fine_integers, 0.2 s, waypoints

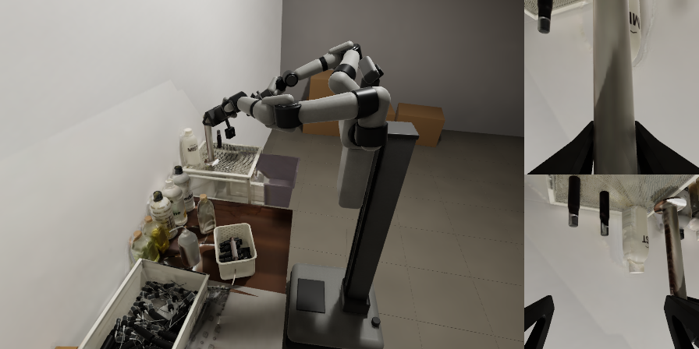R 462 -305 386, 78 22 -58, -26 97 1, 89. L 608 -123 401, 75 -34 -57, 42 91 1, 30. Camera 194 1086 982, 12 -82 -56, -99 -14 0
46232,-30507,38558,-2791,21822,1596,8865,60839,-12297,40115,4784,21351,-2315,3039

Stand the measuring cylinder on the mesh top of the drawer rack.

46251,-30525,38573,-2792,21821,1588,8970,60593,-14561,39284,5043,21317,-2537,0
